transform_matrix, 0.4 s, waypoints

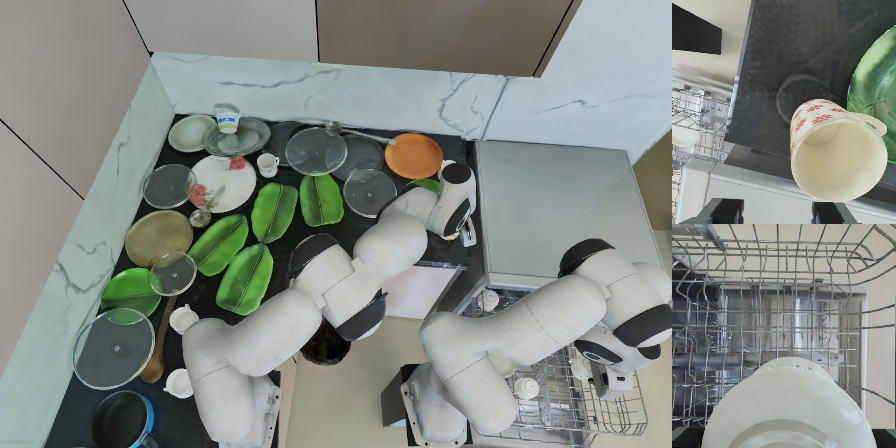R 58 -767 -68, -1 -1 -100, -99 11 1, 75. L 452 -377 167, 4 -29 -96, 99 12 0, 33. Camera -132 10 1250, 48 -1 -88, -3 -100 -1
right matrix: -0.114 -0.993 -0.011 0.058 -0.993 0.114 -0.015 -0.767 0.016 0.009 -1.000 -0.068; gripper: 0.075
left matrix: -0.110 0.993 0.037 0.452 0.949 0.116 -0.292 -0.377 -0.294 0.003 -0.956 0.167; gripper: 0.033

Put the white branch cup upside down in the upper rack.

right matrix: -0.134 -0.991 -0.007 0.043 -0.991 0.134 -0.002 -0.772 0.003 0.007 -1.000 -0.220; gripper: 0.034
left matrix: -0.108 0.992 0.064 0.459 0.962 0.121 -0.247 -0.381 -0.252 0.035 -0.967 0.165; gripper: 0.034
